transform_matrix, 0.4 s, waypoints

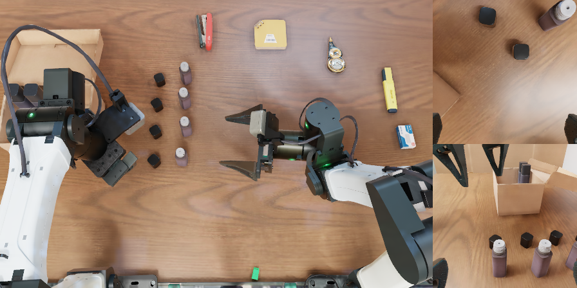R 286 8 142, 12 98 -13, 99 -12 2, 90. L 266 228 146, 19 -21 -96, -71 -70 1, 90. Camera 22 30 886, 33 0 -95, 0 -100 0
right matrix: -0.002 0.992 0.124 0.286 0.133 -0.122 0.984 0.008 0.991 0.019 -0.132 0.142; gripper: 0.090
left matrix: 0.678 -0.710 0.190 0.266 -0.679 -0.704 -0.207 0.228 0.281 0.011 -0.960 0.146; gripper: 0.090

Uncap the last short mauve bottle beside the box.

right matrix: 0.023 0.993 0.118 0.280 0.141 -0.120 0.983 0.006 0.990 -0.006 -0.143 0.136; gripper: 0.091
left matrix: 0.674 -0.713 0.192 0.266 -0.681 -0.701 -0.214 0.228 0.287 0.014 -0.958 0.146; gripper: 0.091
